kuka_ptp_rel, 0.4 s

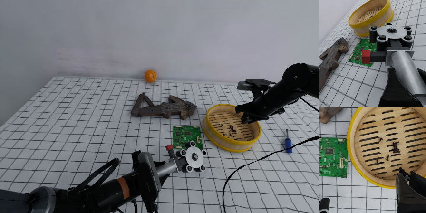R joints -1 93 -74 7 58 -4, 373 -289 142, 28 2 -96, 3 -100 -1, 11. L joints -56 90 -19 -5 -43 32, 209 5 90, 54 -73 -41, -82 -36 -45, 29. Camera 23 30 512, 74 -2 -68, 1 -100 4

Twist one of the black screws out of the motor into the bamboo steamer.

R: PTP_REL {A1 -0.94, A2 4.60, A3 4.87, A4 -0.16, A5 -9.24, A6 8.04}
R: GRIP(0.0)
L: GRIP(0.0)
